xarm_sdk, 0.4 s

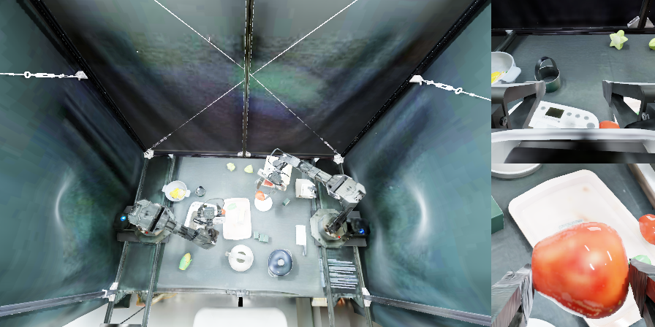R 121 -90 192, -70 52 -49, 49 85 20, 47. L 83 171 114, 92 13 -38, 11 -99 -7, 63. Camera -218 7 1238, 44 -1 -90, 2 -100 2
right.set_servo_cartesian([121.3, -90.0, 192.4, 157.8, -58.1, 169.4])
right.set_gripper_position(619)
left.set_servo_cartesian([83.2, 171.2, 114.3, -169.5, -67.3, -3.1])
left.set_gripper_position(823)

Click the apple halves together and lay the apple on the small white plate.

right.set_servo_cartesian([120.2, -92.2, 191.6, 158.2, -58.3, 169.4])
right.set_gripper_position(537)
left.set_servo_cartesian([102.8, 175.6, 103.9, -179.4, -58.3, 23.6])
left.set_gripper_position(838)
